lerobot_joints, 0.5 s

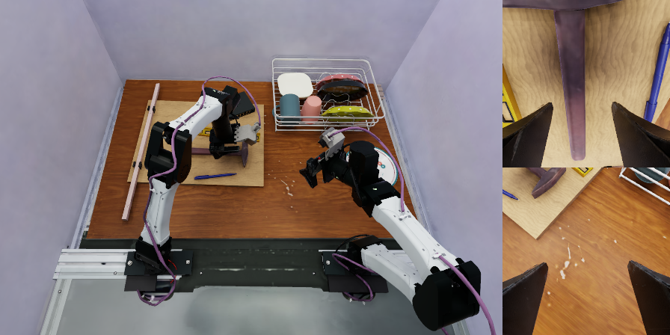R joints 18 52 32 -8 -20 -9, 271 -164 167, 70 56 -44, 63 -78 0, 86. L joints -25 129 109 -70 8 67, 390 138 51, -5 -14 -99, -100 2 5, 62. Camera -184 51 936, 49 -3 -87, 0 -100 3
{"right_j1.pos": 17.8, "right_j2.pos": 51.7, "right_j3.pos": 32.3, "right_j4.pos": -8.1, "right_j5.pos": -19.9, "right_j6.pos": -9.2, "right_grip.pos": 100, "left_j1.pos": -25.1, "left_j2.pos": 128.9, "left_j3.pos": 109.3, "left_j4.pos": -70.4, "left_j5.pos": 8.1, "left_j6.pos": 67.1, "left_grip.pos": 72}

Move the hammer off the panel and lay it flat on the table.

{"right_j1.pos": 17.8, "right_j2.pos": 51.7, "right_j3.pos": 32.3, "right_j4.pos": -8.1, "right_j5.pos": -19.9, "right_j6.pos": -9.2, "right_grip.pos": 100, "left_j1.pos": -25.1, "left_j2.pos": 129.4, "left_j3.pos": 106.4, "left_j4.pos": -65.1, "left_j5.pos": 8.4, "left_j6.pos": 67.7, "left_grip.pos": 72}
